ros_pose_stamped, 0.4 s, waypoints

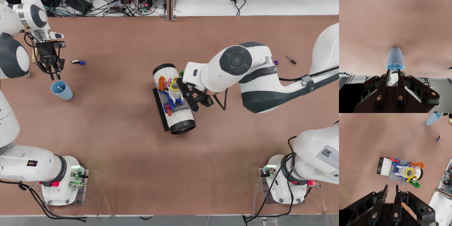R 264 -88 320, 24 14 -96, 83 49 27, 26. L 449 596 143, -70 -7 -71, 12 -99 -2, 25. Camera -87 14 1038, 35 0 -94, -1 -100 0
right_pose: {position: {x: 0.2639, y: -0.0884, z: 0.3197}, orientation: {x: 0.492, y: 0.860, z: 0.120, w: 0.070}}
right_gripper: {position: 0.0258}
left_pose: {position: {x: 0.4491, y: 0.5958, z: 0.1427}, orientation: {x: 0.922, y: 0.059, z: -0.382, w: 0.012}}
left_gripper: {position: 0.0246}

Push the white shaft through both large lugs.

right_gripper: {position: 0.0254}
left_pose: {position: {x: 0.4508, y: 0.5948, z: 0.1410}, orientation: {x: 0.923, y: 0.053, z: -0.382, w: 0.019}}
left_gripper: {position: 0.0249}
